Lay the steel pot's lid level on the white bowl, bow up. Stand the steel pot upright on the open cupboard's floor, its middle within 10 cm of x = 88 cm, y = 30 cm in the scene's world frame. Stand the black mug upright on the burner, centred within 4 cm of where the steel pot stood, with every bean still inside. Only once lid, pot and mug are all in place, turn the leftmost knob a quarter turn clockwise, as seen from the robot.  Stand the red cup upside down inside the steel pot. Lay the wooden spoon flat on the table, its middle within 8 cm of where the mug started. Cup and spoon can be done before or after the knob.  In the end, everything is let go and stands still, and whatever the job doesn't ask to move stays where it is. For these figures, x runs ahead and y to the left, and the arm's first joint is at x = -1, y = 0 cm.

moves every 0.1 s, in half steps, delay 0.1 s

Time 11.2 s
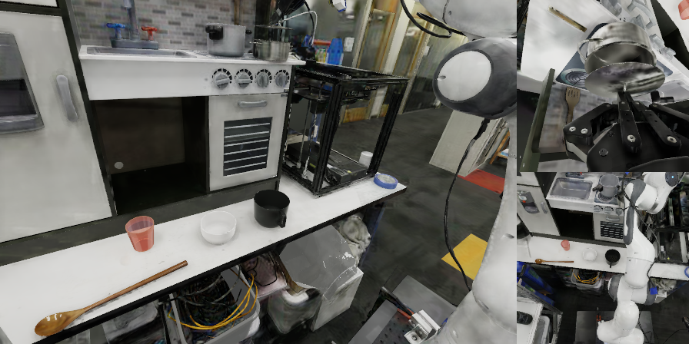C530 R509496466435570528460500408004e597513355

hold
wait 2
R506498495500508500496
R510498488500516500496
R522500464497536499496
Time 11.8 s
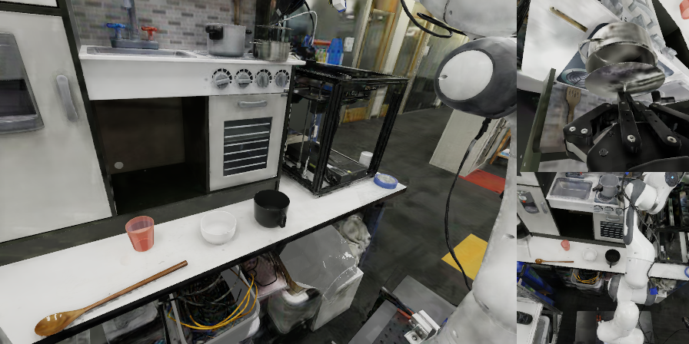C530 R509496466435570529460501408004e597512354

R535502442496552500496
R546504418496566500496
R558508401494572501496
R564512396492576502496
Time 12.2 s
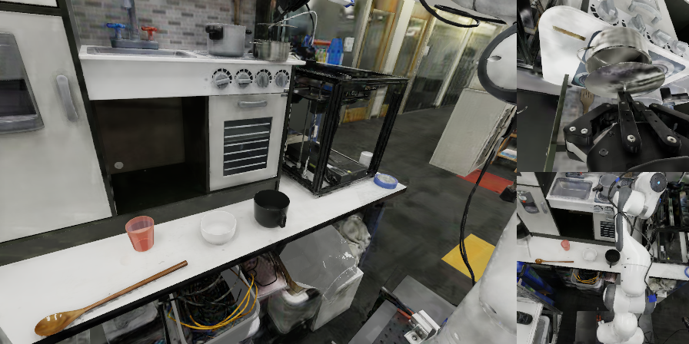C530 R512494463444570544441503419004e601506342

R567516397493578504496
R563518403496580504496
R560516411498580505496
R557516417498582505496
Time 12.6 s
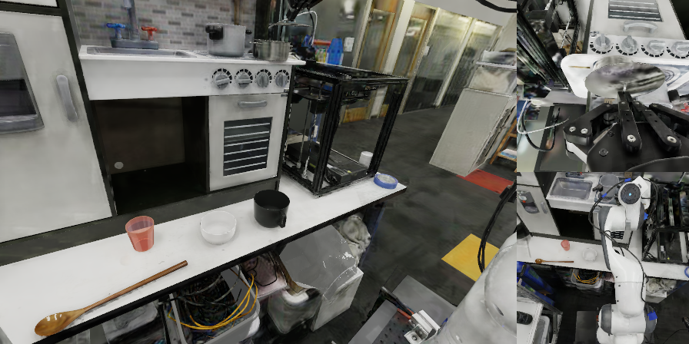C530 R521494447468571563413503451004e611500322

R559516421496582504496
R550526430497578504496
R539534440498574505496
R517562453500566504496
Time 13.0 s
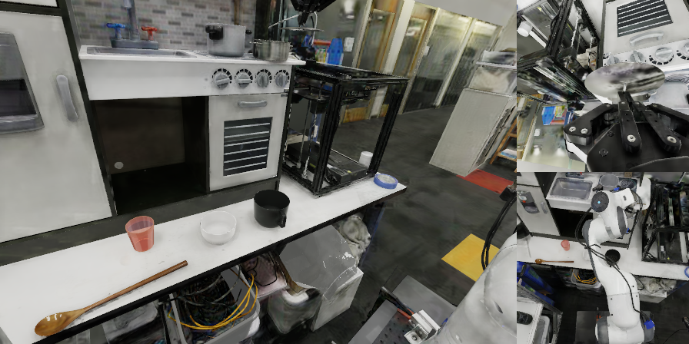C530 R527497433493571570401503487004e613499314

R497586463500560504496
R475614472499550503496
R459634481499544503496
R448646486499540503496
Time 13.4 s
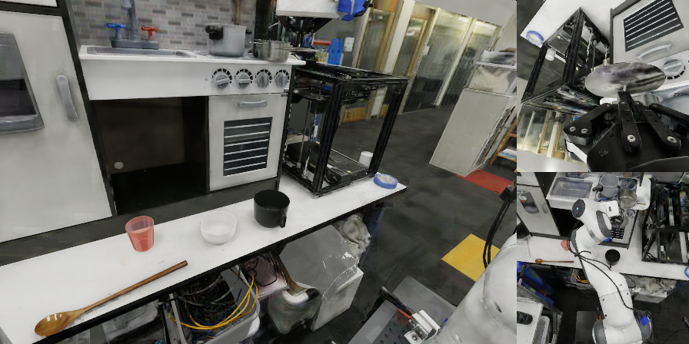C530 R524511425511571569401503512004e611499312

R444650486500538504496
R441648485502538504496
R437646482502536504496
R435644482502536504496
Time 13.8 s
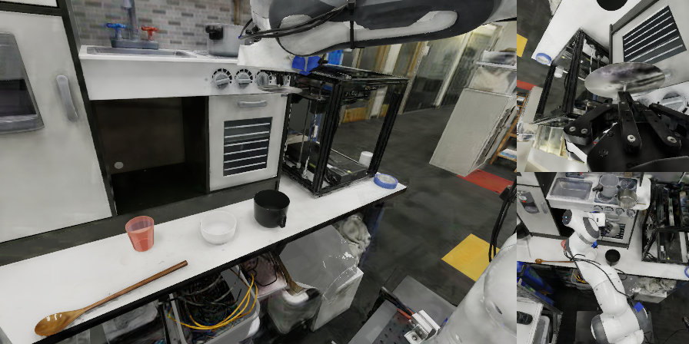C530 R515535420521572567404503528004e605500317

R433644482502536504496
R433646482501536502496
R431646483499538503496
R427646485499538503496
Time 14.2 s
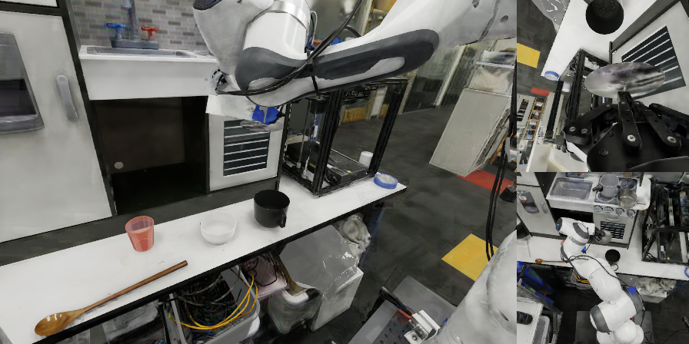C530 R506559415530571563409503540004e595503325

R421642486500538504496
R418642488500538504496
R416644489500538504496
R416644489499540503496
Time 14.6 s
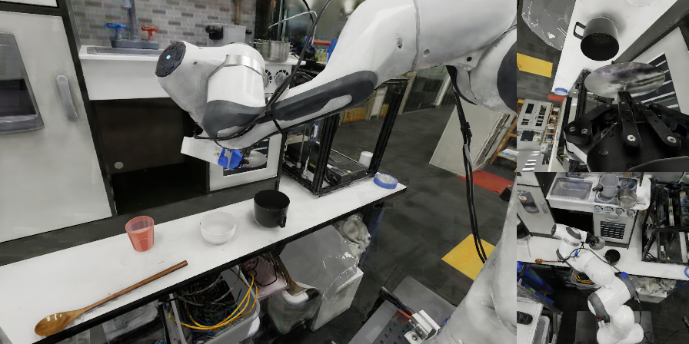C530 R496582410538571559415503552004e582510335

R416646489501540502496
R422634492501538502496
R428624496501536502496
R445590501501530502496
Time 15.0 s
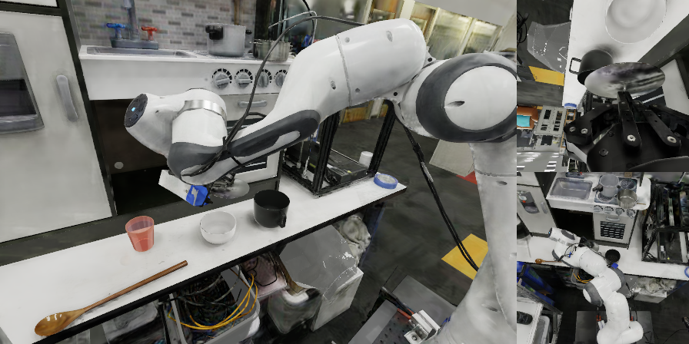C530 R487602406545572554422503562004e568521341

R458560506503526501496
R474528511503520501496
R484506513503516501496
R493494513503514501496
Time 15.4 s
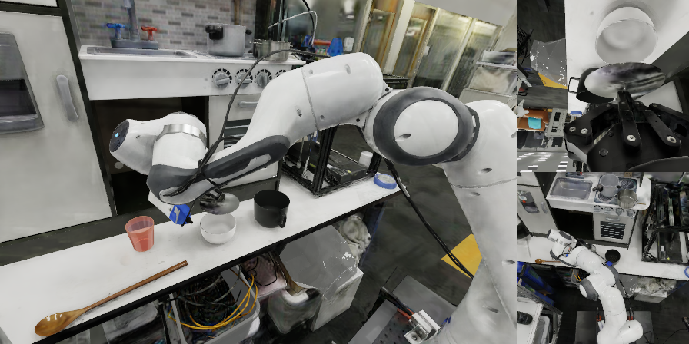C530 R480615404549572550427503568004e558533344

R496492511503512501496
R498494510503512501496
R500498509502512499496
R497500508501510502496
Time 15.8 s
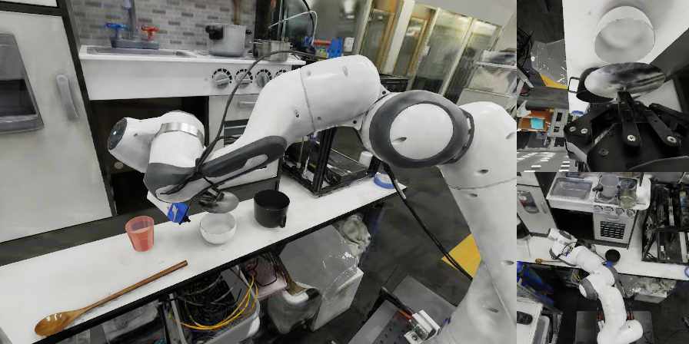C530 R480615405550571549428502570004e557534344

R495498507501508502496
R494496505
R495494503
R497496499
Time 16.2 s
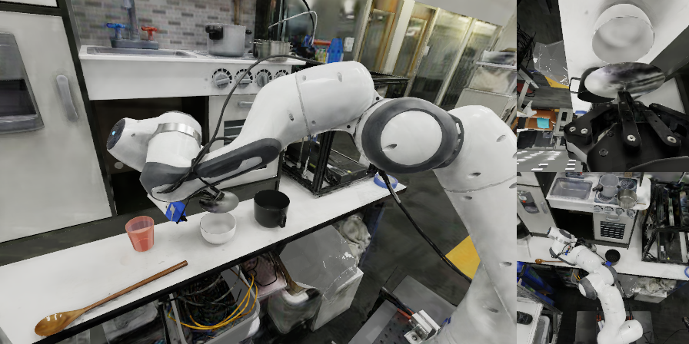C530 R479615406552571548431502572004e556537345

R498498496
R503498496
R503500496
R504500498
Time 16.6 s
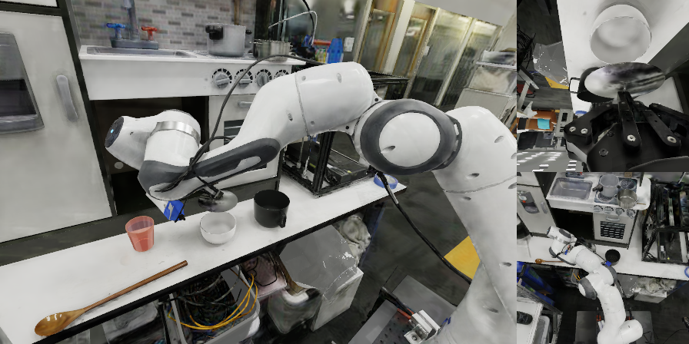C530 R479615406552571548431501573004e555537344

R504500498
R504500498
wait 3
R502508499
R502516499
R503540501
R503562501500498500496
R498584501
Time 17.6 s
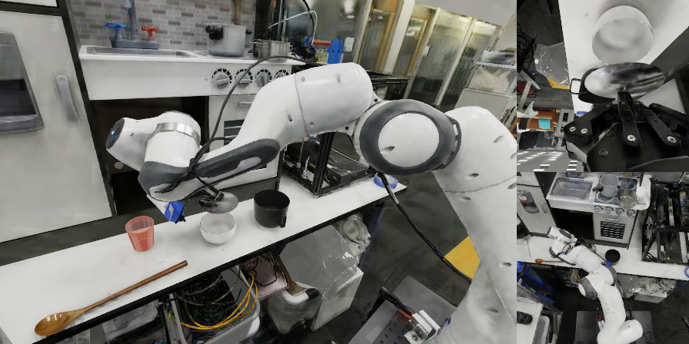C530 R479617405552571547432502573004e555538345

R496596502501496502496
R496586502
R496574502
R495552503504496503496
